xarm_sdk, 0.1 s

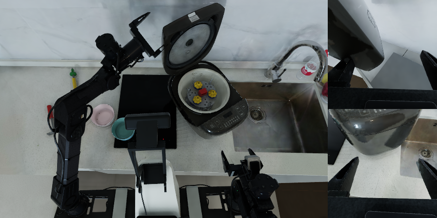R 130 -324 387, 90 5 -42, 6 -100 2, 101. L 515 -33 644, 58 -79 23, 62 60 51, 101. Camera 20 -43 1116, 39 0 -92, -3 -100 -1
right.set_servo_cartesian([130.2, -324.2, 386.6, 178.0, -64.9, 5.2])
right.set_gripper_position(850)
left.set_servo_cartesian([515.0, -33.1, 644.4, 66.1, 56.2, 16.1])
left.set_gripper_position(850)

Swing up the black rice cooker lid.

left.set_servo_cartesian([522.1, -26.5, 644.2, 66.2, 56.1, 18.0])
